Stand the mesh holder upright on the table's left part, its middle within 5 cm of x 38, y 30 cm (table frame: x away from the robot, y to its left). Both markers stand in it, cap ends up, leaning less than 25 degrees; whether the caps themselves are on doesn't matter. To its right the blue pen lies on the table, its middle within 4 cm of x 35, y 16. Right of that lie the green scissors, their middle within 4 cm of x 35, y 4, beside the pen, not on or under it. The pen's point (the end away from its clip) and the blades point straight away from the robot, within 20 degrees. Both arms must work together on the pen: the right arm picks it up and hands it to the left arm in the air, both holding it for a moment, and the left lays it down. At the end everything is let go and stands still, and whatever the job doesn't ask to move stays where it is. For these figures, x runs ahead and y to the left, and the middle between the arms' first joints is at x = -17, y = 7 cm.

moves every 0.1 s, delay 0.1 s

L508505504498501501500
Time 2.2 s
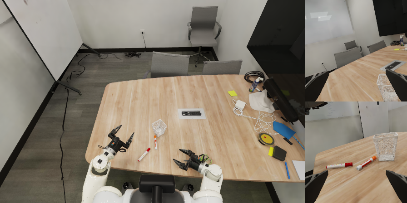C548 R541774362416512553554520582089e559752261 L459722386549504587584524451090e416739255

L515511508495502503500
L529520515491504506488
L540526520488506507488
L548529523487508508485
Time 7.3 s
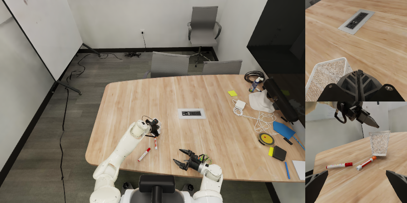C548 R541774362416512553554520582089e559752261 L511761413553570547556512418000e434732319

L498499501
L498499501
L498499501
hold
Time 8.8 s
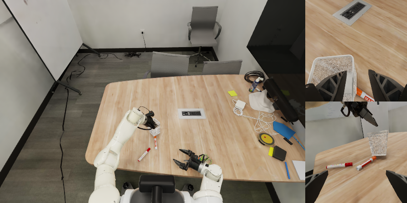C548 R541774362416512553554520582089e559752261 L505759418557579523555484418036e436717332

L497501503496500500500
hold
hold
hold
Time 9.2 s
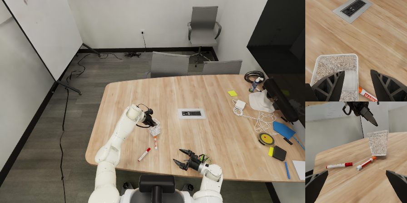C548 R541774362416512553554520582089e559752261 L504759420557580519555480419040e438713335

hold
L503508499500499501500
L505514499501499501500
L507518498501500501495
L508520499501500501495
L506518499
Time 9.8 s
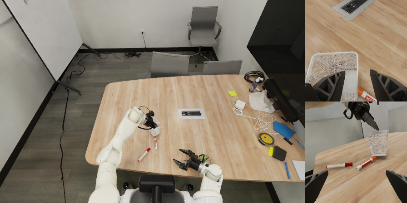C548 R541774362416512553554520582089e559752261 L506765419556581520556482419037e440716334

L504514500
L503509501
L502507500
L501504500
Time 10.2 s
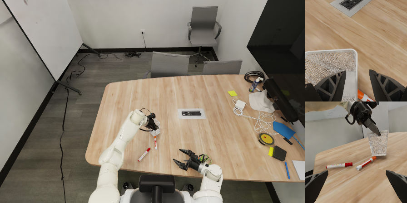C548 R541774362416512553554520582089e559752261 L508770419556581520556482419036e442717334

hold
hold
hold
hold
L500500500500500500463
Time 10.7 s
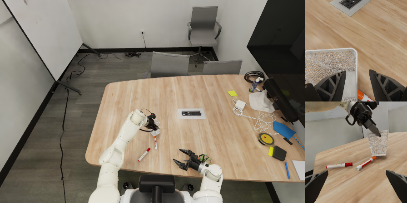C548 R541774362416512553554520582089e559752261 L508771419556581520556482419036e443718334

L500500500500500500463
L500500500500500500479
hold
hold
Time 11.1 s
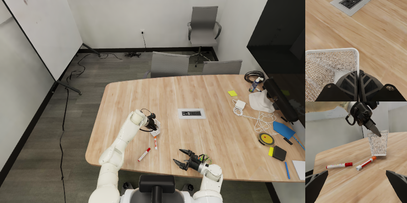C548 R541774362416512553554520582089e559752261 L508771419555581520556482419002e442718333

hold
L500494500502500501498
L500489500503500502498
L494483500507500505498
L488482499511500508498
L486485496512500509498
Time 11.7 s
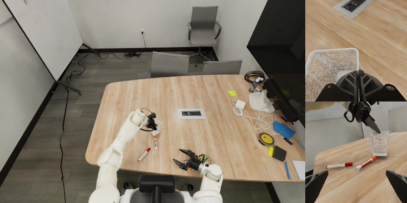C548 R541774362416512553554520582089e559752261 L506766419551582527557491418001e439719332

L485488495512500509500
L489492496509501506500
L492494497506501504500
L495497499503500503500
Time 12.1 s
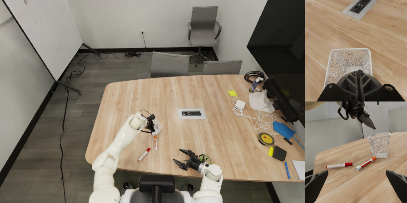C548 R541774362416512553554520582089e559752261 L501762418543581539556510418000e433722328

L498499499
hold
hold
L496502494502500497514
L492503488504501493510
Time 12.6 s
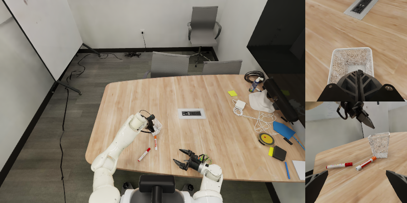C548 R541774362416512553554520582089e559752261 L501761418543581541556512418002e431723325

L485506479506501486527
L481507473509501482521
L479521481511501478540
L481530493512501475530
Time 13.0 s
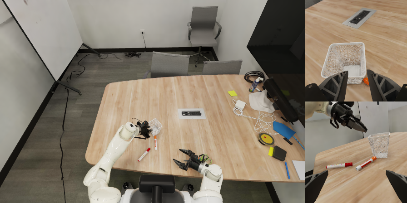C548 R541774362416512553554520582089e559752261 L496764410561563548556508418037e423733311

L481540507509500479537
L486543517507500482523
L493532516504500486519
L494523512502499491510
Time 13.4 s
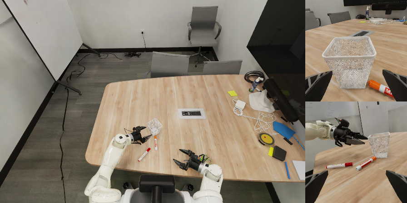C548 R541774362416512553554520582089e559752261 L491778413578535553556502417082e425739303

L497508508502499496505
L498503503
L500498502
L500498502
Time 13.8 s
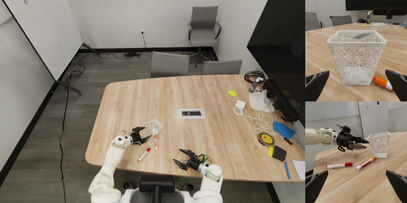C548 R541774362416512553554520582089e559752261 L490782416579530554556500417089e429739306

L500498501
L500498501
L506500505
L512502509
L521507514
L527511519
L526510518
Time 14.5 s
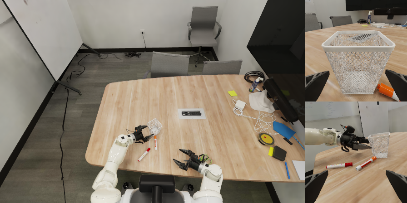C548 R541774362416512553554520582089e559752261 L496783421579529554557501418089e434738311

L521508515
L514507511
L512506508
L508505506
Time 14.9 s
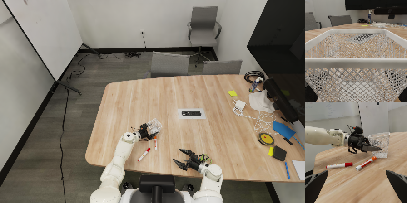C548 R541774362416512553554520582089e559752261 L504786426579529554557500418089e443735319

L507504504
L503502502
hold
hold
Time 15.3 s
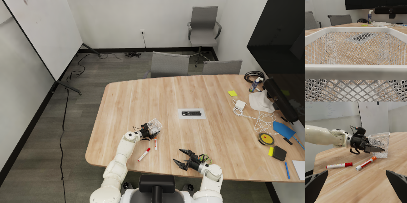C548 R541774362416512553554520582089e559752261 L506787428579529554557500418089e446733322

hold
L500501499500500500483
L500501500500499500483
L500501500500499500489
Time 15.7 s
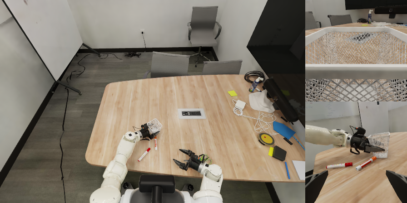C548 R541774362416512553554520582089e559752261 L506787428579529554557500418084e446733321

L500501499500500500489
L500501499500500500489
L500496499
L500491499
L494485500
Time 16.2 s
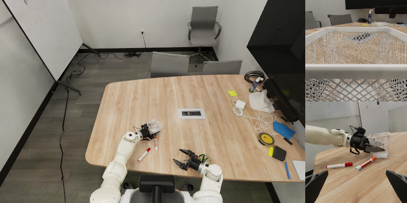C548 R541774362416512553554520582089e559752261 L507786427579530554557500418084e445734320

L489482499
L487487498
L489492497
L493496498
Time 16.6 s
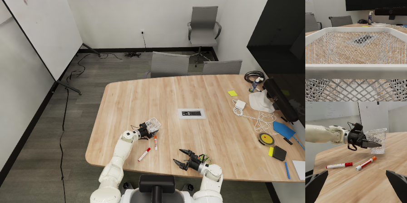C548 R541774362416512553554520582089e559752261 L503782426579529554557500418084e441736317

L497497500
L499498501
L499499501
L499499501
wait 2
L491498498500499500490
L482497495500497500490
